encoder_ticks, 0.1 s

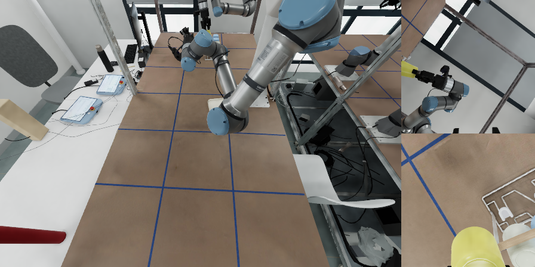R joints 76 -94 124 -116 150 39, 377 -546 271, -19 26 -94, -48 -87 -15, 62. L joints -47 -131 -114 7 -245 18, 484 4 490, 5 -100 9, 58 10 81, 42. Camera 377 1054 914, 3 -58 -82, -100 -4 -1
2908,978,3455,727,3754,2488,62,1514,558,748,2124,-740,2256,42

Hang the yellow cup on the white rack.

2943,905,3464,853,3597,2569,40,1514,558,748,2124,-740,2256,42
